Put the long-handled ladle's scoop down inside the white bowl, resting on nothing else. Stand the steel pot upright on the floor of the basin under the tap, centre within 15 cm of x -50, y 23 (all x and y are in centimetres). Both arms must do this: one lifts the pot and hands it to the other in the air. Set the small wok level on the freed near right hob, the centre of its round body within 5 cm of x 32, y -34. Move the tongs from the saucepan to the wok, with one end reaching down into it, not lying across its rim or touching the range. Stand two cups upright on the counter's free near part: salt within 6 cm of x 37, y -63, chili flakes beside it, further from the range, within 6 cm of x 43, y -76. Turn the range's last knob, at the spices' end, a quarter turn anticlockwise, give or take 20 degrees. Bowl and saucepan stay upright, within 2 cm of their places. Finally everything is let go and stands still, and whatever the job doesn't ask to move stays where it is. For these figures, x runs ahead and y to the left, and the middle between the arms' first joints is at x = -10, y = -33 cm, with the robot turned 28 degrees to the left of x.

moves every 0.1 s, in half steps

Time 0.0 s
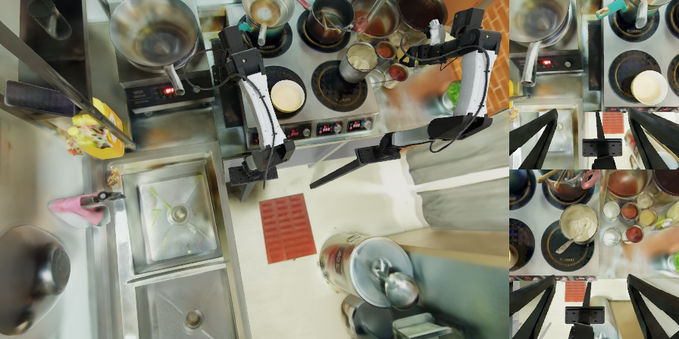C575 R670686412491589545598500520098 L501686381491589544598500519098

R479514504496508500488
R457528508494516499488
R438542514490526501478
R434546519490534501483
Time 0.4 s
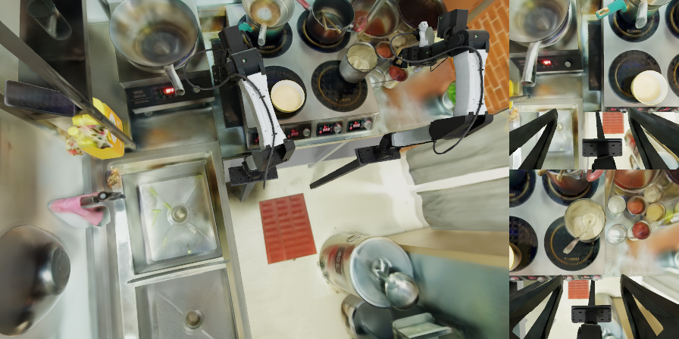C575 R662690412492591540599501517075 L501686381491589544598500519098

R447540523494538499491
R453540523494540499482
R460534522496540500483
R464530520498536500491
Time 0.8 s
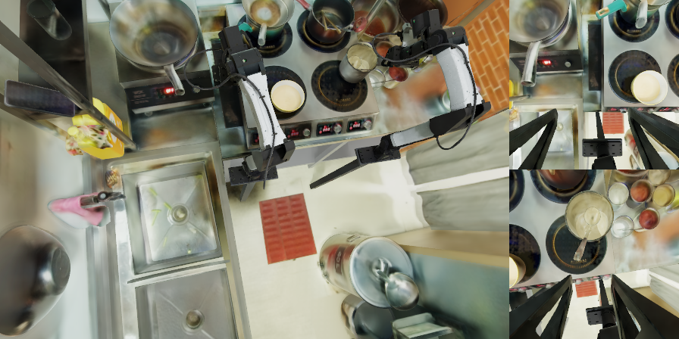C575 R652697414497593536600502503054 L501686381491589544598500519098

R470526517498530498500
R480518514500524498500
R485514513500520498490
R487512511500518498490
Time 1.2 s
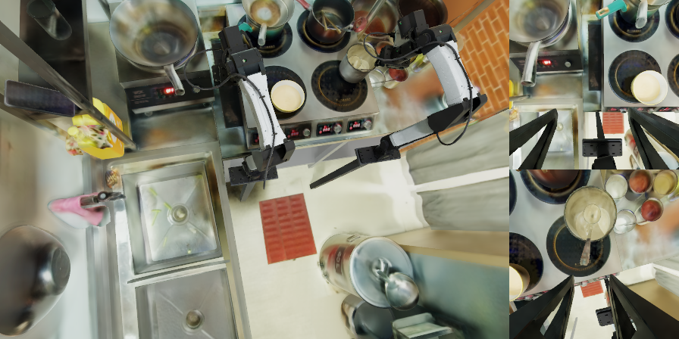C575 R648700415501594534600502492047 L501686381491589544598500519098

R485510509500514498495
R485508509500512498500
R487506511500510498500
R487506511502510496500
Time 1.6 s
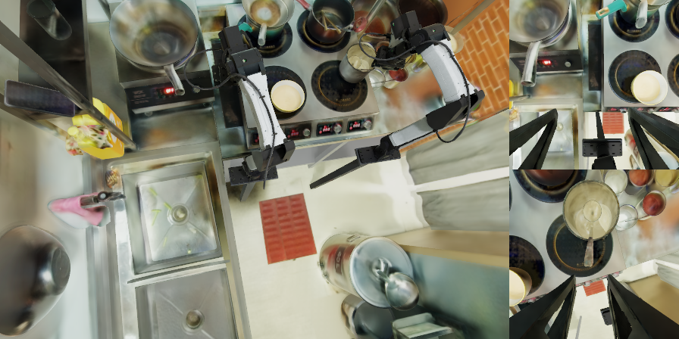C575 R646703416503595531599501488044 L501686381491589544598500519098

R487502511502510496500
R491496509504508498500
R497494510504506498500
R501492508504504498500
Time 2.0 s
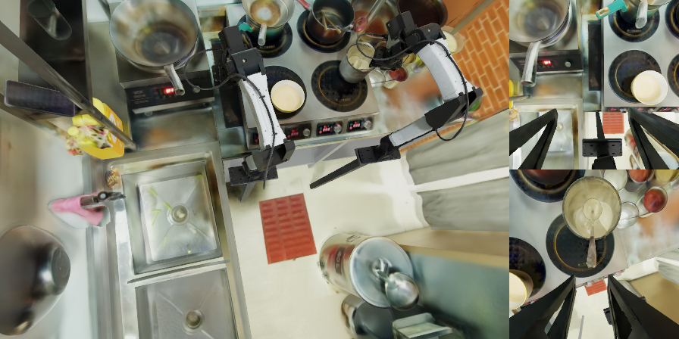C575 R644704416504595531599501485044 L501686381491589544598500519098

R501492508504502496500
R501490508504502496500
R501490508504502496500
R499492506
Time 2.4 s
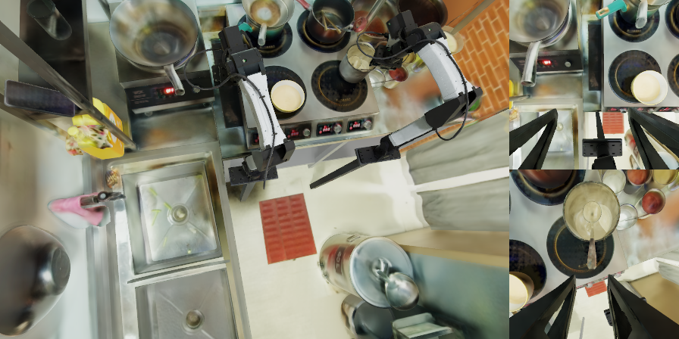C575 R644703417504595532599501484044 L501686381491589544598500519098

hold
hold
hold
hold
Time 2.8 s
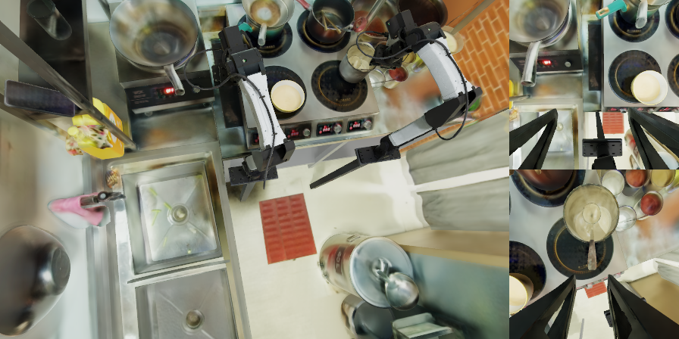C575 R644703417505594533599500484044 L501686381491589544598500519098

hold
R501518506
R501534514
R502550520
R504558524
R501554526
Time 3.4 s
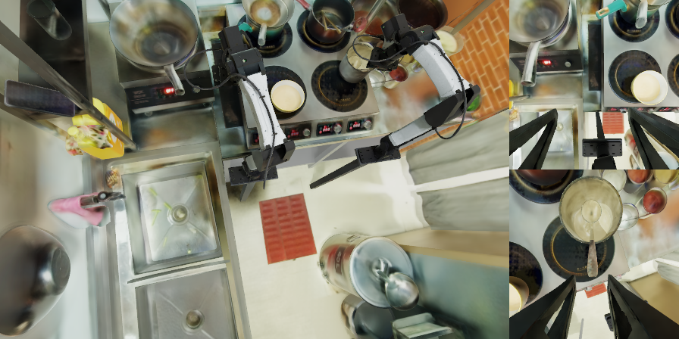C575 R644709419506595531599499484044 L501686381491589544598500519098

R501548526504498504500
R502544524
R502542522
R500538522
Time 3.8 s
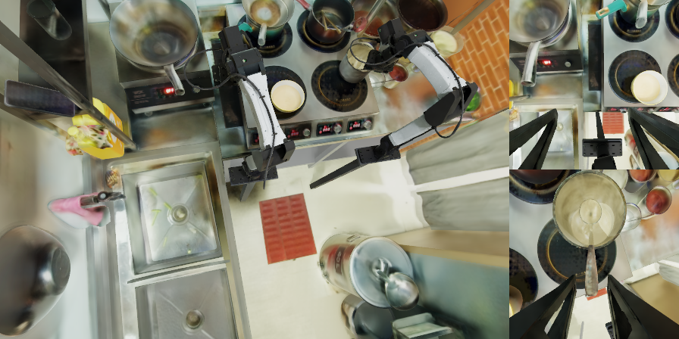C575 R645715421506594532599499483044 L501686381491589544598500519098

R498538520
R498538516
R497534514
R499532512
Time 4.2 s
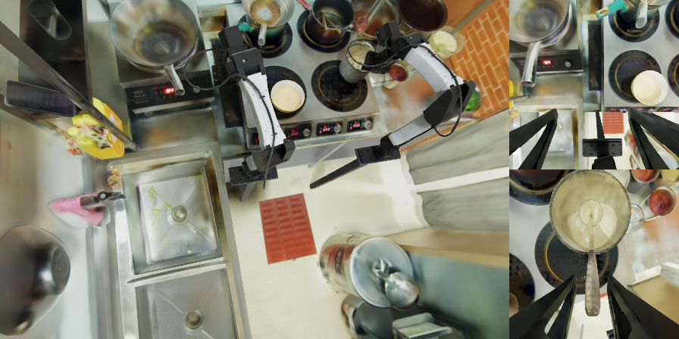C575 R645719423506594533599499483044 L501686381491589544598500519098

R499530510
R499526506
R498520504
R498516502
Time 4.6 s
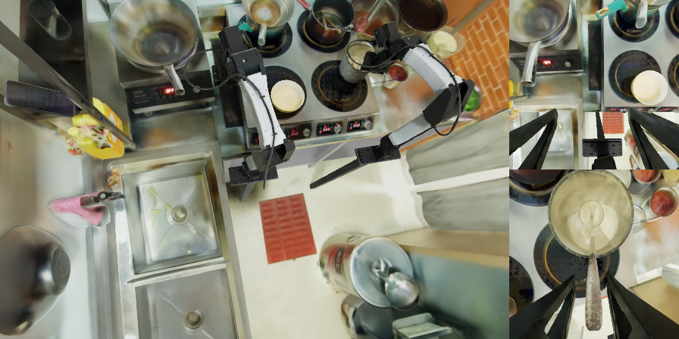C575 R645721425506594534599500483044 L501686381491589544598500519098

R498514500
R500514498496498504460
R500512498498498502460
R498508498498498502478
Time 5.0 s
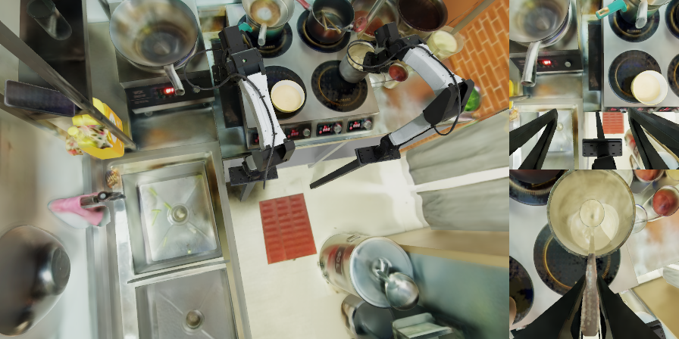C575 R645722425505594534599500484016 L501686381491589544598500519098

R498506498498498502484
R498506498498498502484
R500506498498500500484
R500506496
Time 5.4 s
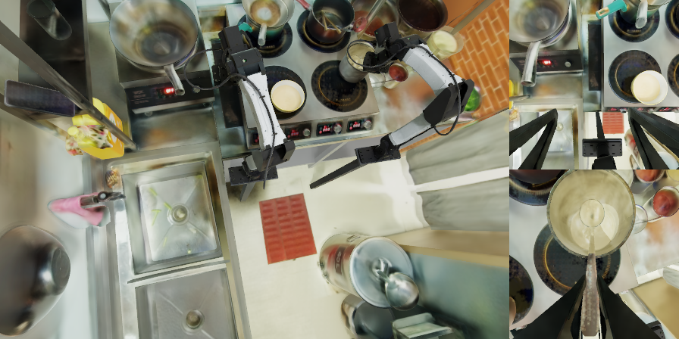C575 R645722425505594534599500484016 L501686381491589544598500519098

R500506496
R499482488
R496458479
R497426474
R497396468502502500490
R495368469508502503490
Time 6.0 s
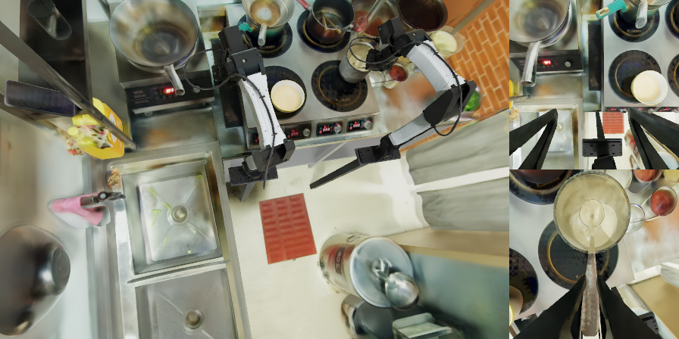C575 R644714423504595532599501485016 L501686381491589544598500519098

R497356468510502503490
R501364466510504503490
R506382464508504501490
R507430467
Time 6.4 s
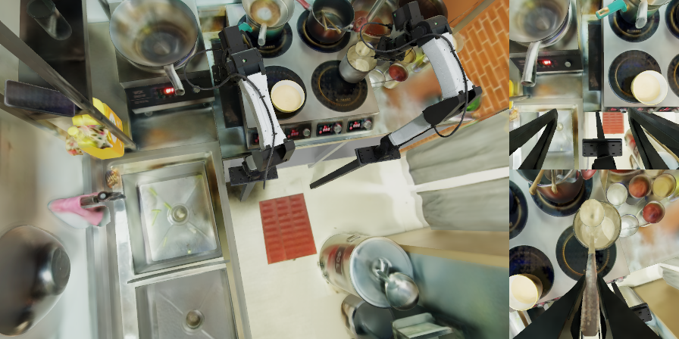C575 R643696421501593537599505486016 L501686381491589544598500519098

R509462475
R508482483
R507480491
R504478496506504499490
